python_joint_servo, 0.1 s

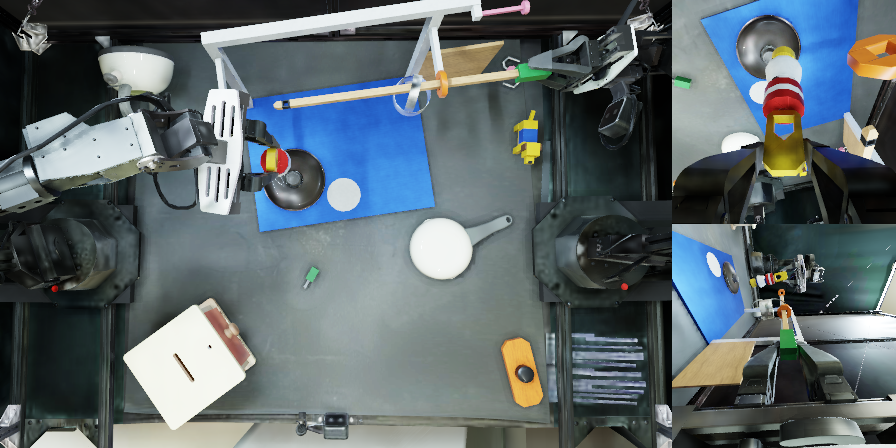R joints -98 8 41 79 101 131, 271 -288 226, -14 99 1, 1 0 100, 20. L joints 22 -10 13 -2 61 -151, 133 86 237, 11 -40 -91, 98 -10 16, 32. Camera 3 -10 870, 6 1 -100, 0 -100 -1
right.servo_j([-1.717, 0.133, 0.711, 1.380, 1.756, 2.292])
right.gripper.move(0.020)
left.servo_j([0.379, -0.179, 0.232, -0.043, 1.060, -2.642])
left.gripper.move(0.032)

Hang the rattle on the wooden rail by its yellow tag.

right.gripper.move(0.007)
left.servo_j([0.455, -0.177, 0.261, -0.140, 1.040, -2.663])
left.gripper.move(0.020)
